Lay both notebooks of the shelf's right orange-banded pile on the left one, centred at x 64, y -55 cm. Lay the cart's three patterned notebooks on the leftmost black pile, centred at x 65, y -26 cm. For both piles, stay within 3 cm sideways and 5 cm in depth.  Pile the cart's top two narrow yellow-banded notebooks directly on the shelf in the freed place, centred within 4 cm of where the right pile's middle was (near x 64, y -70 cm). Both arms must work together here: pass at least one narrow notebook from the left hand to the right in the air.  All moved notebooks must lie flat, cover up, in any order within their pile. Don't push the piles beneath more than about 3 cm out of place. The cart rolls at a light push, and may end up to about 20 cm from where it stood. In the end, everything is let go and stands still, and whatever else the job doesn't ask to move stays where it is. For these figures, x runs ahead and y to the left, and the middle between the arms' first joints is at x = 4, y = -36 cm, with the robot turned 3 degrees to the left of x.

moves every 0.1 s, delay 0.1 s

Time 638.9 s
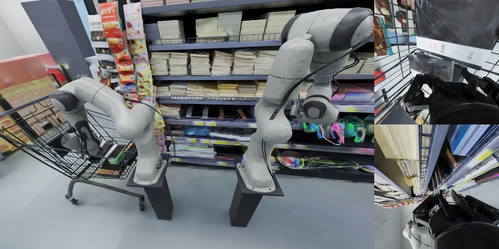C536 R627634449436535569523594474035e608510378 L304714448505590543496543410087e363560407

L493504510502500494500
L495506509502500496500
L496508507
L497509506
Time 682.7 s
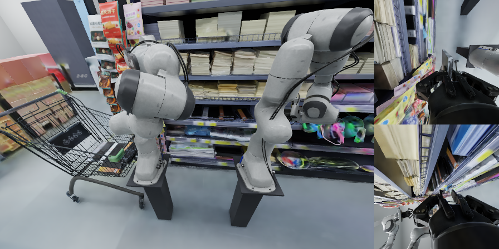C536 R627634449436535569523594474035e608510378 L455596456502600506485507401014e479542335

L540497506504499501490
L541498506505498501490
L544499505506496501490
L550500505508494501490
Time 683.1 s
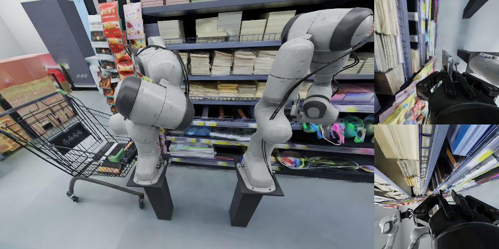C536 R627634449436535569523594474035e608510378 L467598455502600509489509401014e478547330

L541499505507496501490
L542499505509495502490
L545501505510494501490
L551503505511492501490
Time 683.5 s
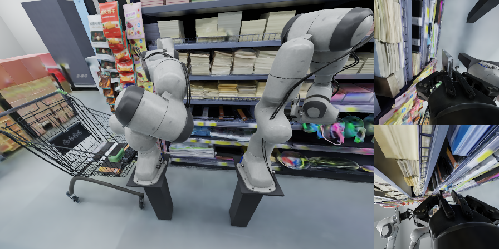C536 R627634449436535569523594474035e608510378 L480600453501599514498514401014e478554325

L539501507509495502490
L540502508511494502490
L543503510513492502490
L551505510515491502490
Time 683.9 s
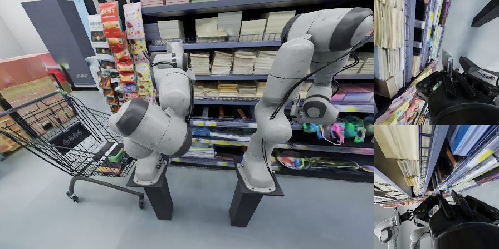C536 R627634449436535569523594474035e608510378 L488602451499598519505519402014e477562321

L543503510514494502490
L544505510516494503490e491523487
L546508511519493503490e488523486
L544509511517494502490
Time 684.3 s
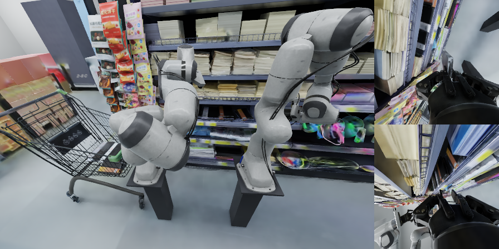C536 R627634449436535569523594474035e608510378 L498606451494595531515531406014e475570317

L543516512520495503490
L540522517523496504490e488524489
L537528523526497506490e490525490
L534533525527499507490
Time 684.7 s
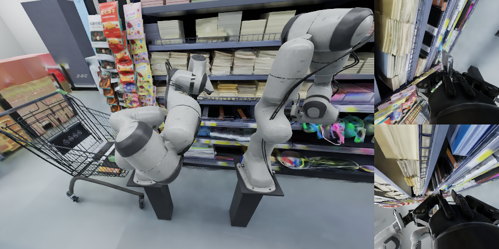C536 R627634449436535569523594474035e608510378 L507613453488587547520549415014e471577313

L527527521521501506490
L524526524521502505490e502513499
L523526529522503505490e507510502
L523524525518504504490
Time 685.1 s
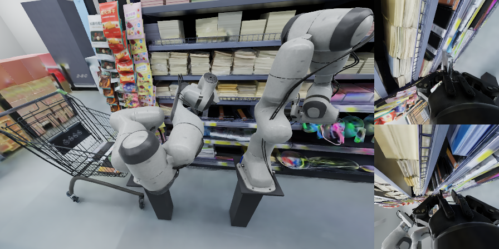C536 R627634449436535569523594474035e608510378 L512622461481573566519569430014e470584312

L523527527516506503490
L522527532515508502490e521496511
L520526536515509502490e528494515
L518522528510508502490
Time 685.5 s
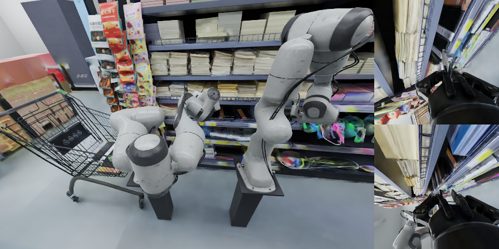C536 R627634449436535569523594474035e608510378 L513628469481560578514580442014e473587313

L516519523506509501490
L517515520504510500490
L518514519503511500490e525470518
L516514517502511501490e525468519
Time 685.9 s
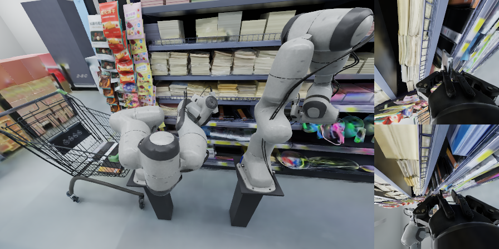C536 R627634449436535569523594474035e608510378 L513630475484554582512584447014e478586316

L514513514500510501490
L514513510499510501490
L515512508499510501490
L515511507500510501490
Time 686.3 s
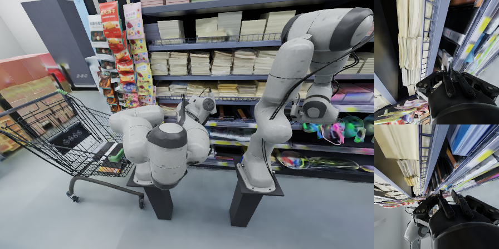C536 R627634449436535569523594474035e608510378 L512632480487552584509585449014e483582320

L515511507500509501490
L515510507500508501490
L516508504500507500490
L518507502499507500490
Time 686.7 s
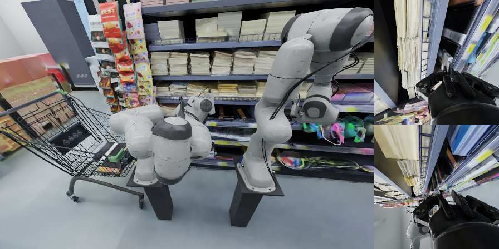C536 R627634449436535569523594474035e608510378 L511633482488551585507586450014e485580322

L519507499499507500490
L520507499499507500490
L519506499499506500490
L518506499499506500490
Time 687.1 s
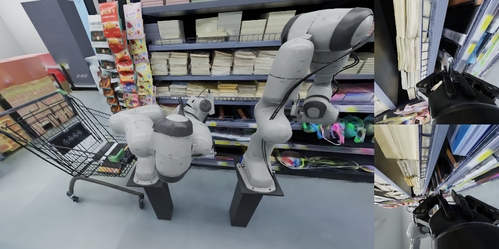C536 R627634449436535569523594474035e608510378 L513633482490551585506586449014e487578323

L516505500499505500490
L512503500500503499490
L508501500
L503500500
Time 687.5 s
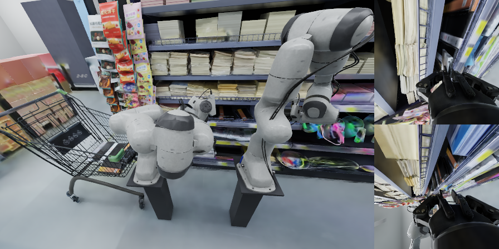C536 R627634449436535569523594474035e608510378 L516635482493552585505585448014e488576324

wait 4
L499498500
L499498500
L499498500
L499498500
L499498500
L499498500
L494504513502506501490
L489509526504512502490
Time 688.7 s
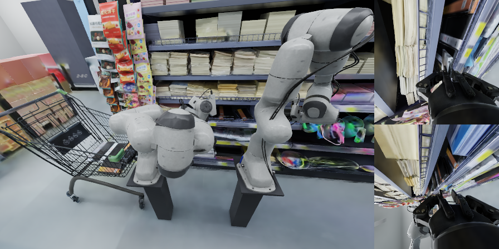C536 R627634449436535569523594474035e608510378 L517634482495550586504586450014e491572329

L489512525502511501490e536379625
L492519532500511498490e537384645
L502518536498512493490e533424623
L509516534499509489490
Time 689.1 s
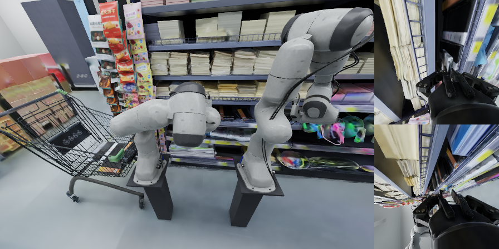C536 R627634449436535569523594474035e608510378 L511639492501542591490590459014e502560348

L511517529501506489490
L513518521505503492490
L514516521510502495490
L513513522511502497490
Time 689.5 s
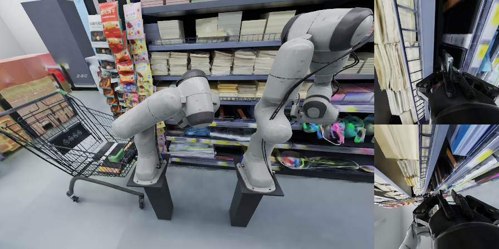C536 R627634449436535569523594474035e608510378 L512645500507542591495591458014e509561363

L514513524510502497490
L514512523507502497490e512556501
L514512521505502497490
L513512519502502497490
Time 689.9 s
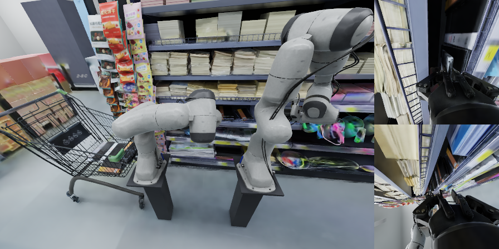C536 R627634449436535569523594474035e608510378 L513649506507534594495594466014e513578361

L511513518500501497490
L510514516498501497514
L510516515496501497500
L510518513494500498509
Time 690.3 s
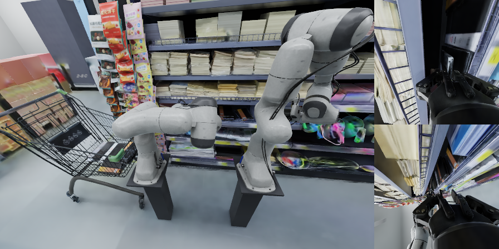C536 R627634449436535569523594474035e608510378 L514653509508535593494594465024e515583363

L510516513494500497500e505493523
L509511513495500497500e504490523
L508511512495499497500
L508511509495499496505
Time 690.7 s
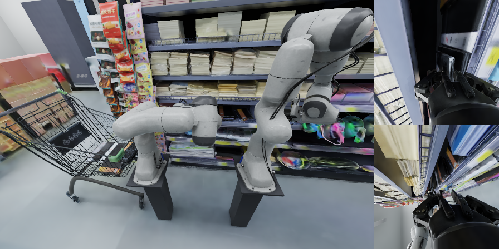C536 R627634449436535569523594474035e608510378 L514656511508538592493592462023e516584367

L509510508494499496505
L508508501495499496505e501484514
L507506495496499496500
L507504489496499495500
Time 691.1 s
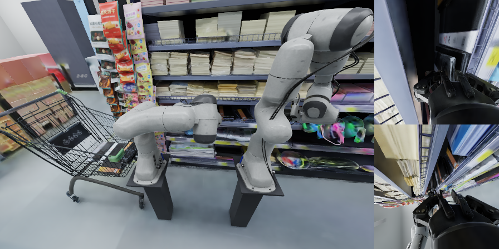C536 R627634449436535569523594474035e608510378 L514659512508540591492592460030e516584369

L507501485497499495500
L507500481497499495500
L507500477497500496500
L506499473497500496500e494473489
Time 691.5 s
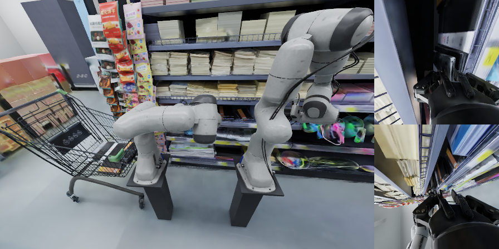C536 R627634449436535569523594474035e608510378 L514659510508540591493592460030e516583368

L505498472496499497500e494469490
L504496474497499497500e494466493
L505494477496499497500
L504493481496499497500
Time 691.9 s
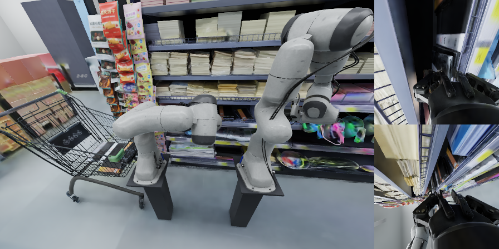C536 R627634449436535569523594474035e608510378 L514660505508540591494591460030e515581364

L505492483496499497500
L505492483496498497500
L504493483496498498500e493468496
L503495484496498498500e493470497
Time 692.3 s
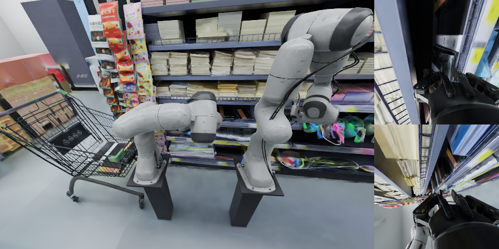C536 R627634449436535569523594474035e608510378 L515657502508541591495591460030e514577363

L502498487496498498500
L502501489495498498500
L503502491496498498500
L503502492496498499500
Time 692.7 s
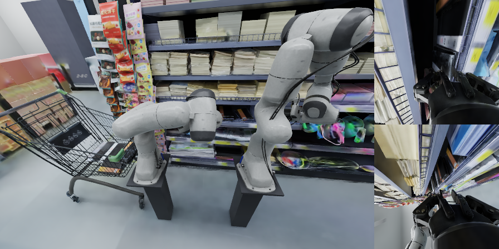C536 R627634449436535569523594474035e608510378 L514656500508541591495591459030e513575362

L503502493496499499500
L503503493496499499500
L502502493496498499500
L501502495497498499500
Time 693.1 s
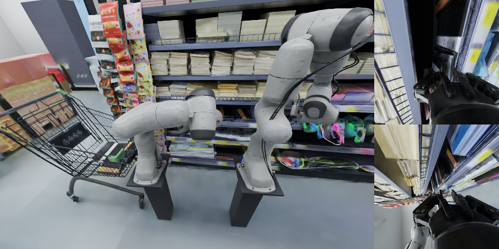C536 R627634449436535569523594474035e608510378 L515657499508542590496591458030e513573362

L500501497
hold
hold
hold
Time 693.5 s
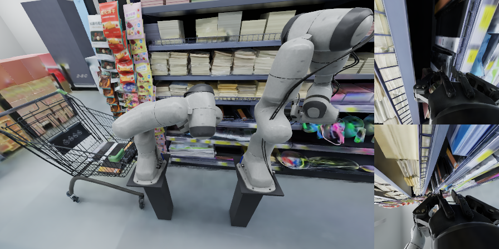C536 R627634449436535569523594474035e608510378 L515657498507544589497590456030e512570362

hold
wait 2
L500488488499497500509
L501477474496494500509
L503462459494490500513
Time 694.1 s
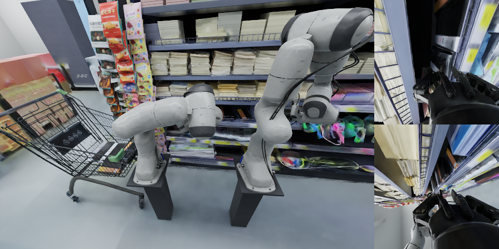C536 R627634449436535569523594474035e608510378 L514656497504545589498589455039e508568356

L506453447491487499506
L508447438489485498512
L508445436488485498507
L505442440487486498512
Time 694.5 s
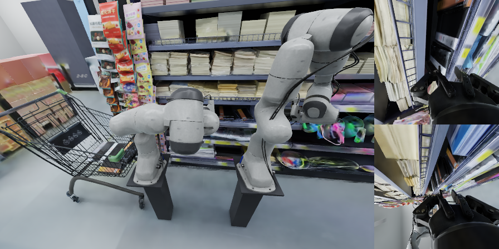C536 R627634449436535569523594474035e608510378 L517643479491556582506583444054e491563333

L502439448487487497507e431509445
L493437459485490497508e444496466
L486436468484493497500
L478438475482497497505
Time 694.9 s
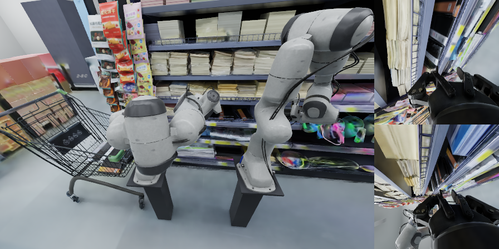C536 R627634449436535569523594474035e608510378 L518628461486572568515569429063e469559318

L472442478480499496500
L467448483478501496505
L465455486477503496500
L458461493477507497505
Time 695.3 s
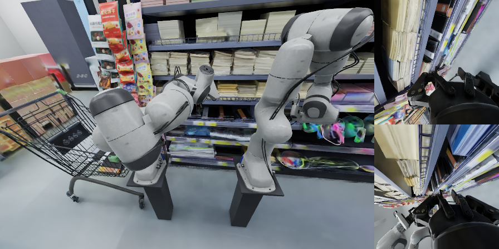C536 R627634449436535569523594474035e608510378 L510612453491587549518550415069e458551318

L451464499478509498500
L448470505481511499505
L447475507484511500500
L450480508488511501500
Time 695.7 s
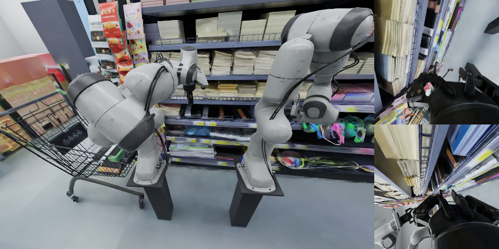C536 R627634449436535569523594474035e608510378 L497604452499596529508529405075e452542322

L449482509490511502500
L448483510492511502500
L445483511492510502500
L456486511495506503500
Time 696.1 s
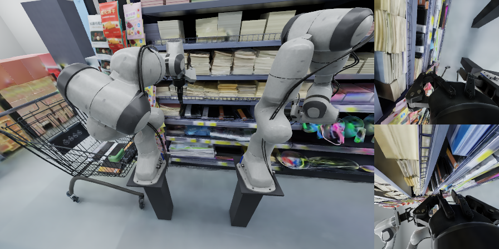C536 R627634449436535569523594474035e608510378 L483600453503599516494516401075e449535327

L454487512496505503500
L451486512497505504500
L444484513496506504500
L451484512497504504500
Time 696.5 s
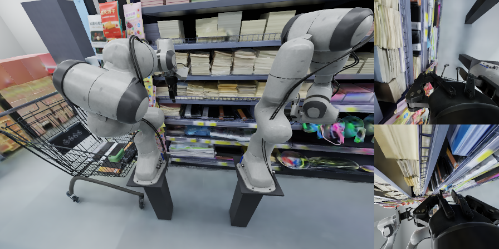C536 R627634449436535569523594474035e608510378 L474599454504599511487511401075e448532329

L450485512498502503506
L447486512499501504506
L441486512500501504500
L451486510501500504500
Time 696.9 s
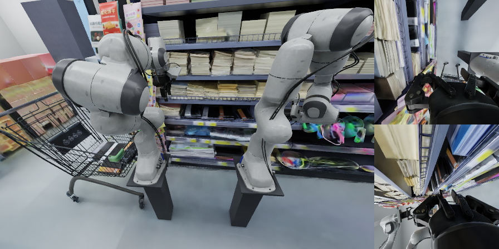C536 R627634449436535569523594474035e608510378 L462598456505600507482508402081e448530331

L450487509501499504500
L447488507501499504500
L440488507501499504500
L448489506501498504500
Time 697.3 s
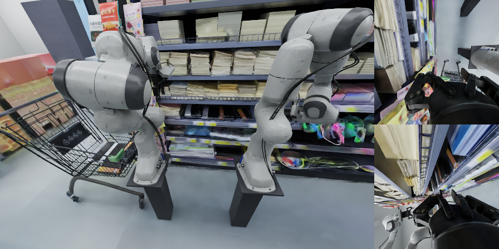C536 R627634449436535569523594474035e608510378 L450596458505600507480508402081e449529333

L446490506500498504500
L444490505500498504500
L438489505500499504500
L446489506501498504500
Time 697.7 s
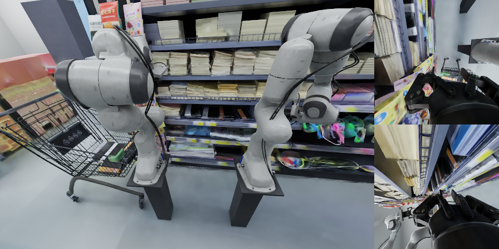C536 R627634449436535569523594474035e608510378 L440596458505600507479507403081e450528335

L445489506501498504500
L443489506501498504500
L437489506501498504500
L446489506501498504500
